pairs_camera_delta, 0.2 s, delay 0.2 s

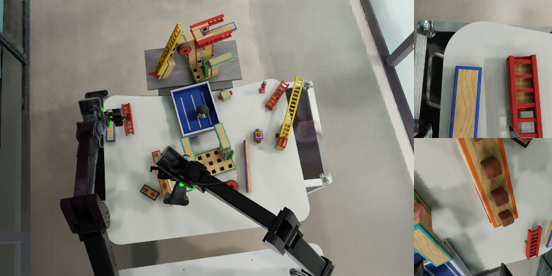R -102 98 1054, -28 2 96, -95 -14 -27, 53. L -354 -75 1181, -8 -25 97, 99 -13 5, 52. Camera 1200, 0 -29 -96

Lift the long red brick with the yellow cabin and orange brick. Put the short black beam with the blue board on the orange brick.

R: position x=-39 y=+56 z=+6 rotation rx=+12.8 ry=+9.7 rz=-24.5 grip=+1 | L: position x=-13 y=-2 z=+30 rotation rx=+0.6 ry=+1.3 rz=+2.8 grip=+1
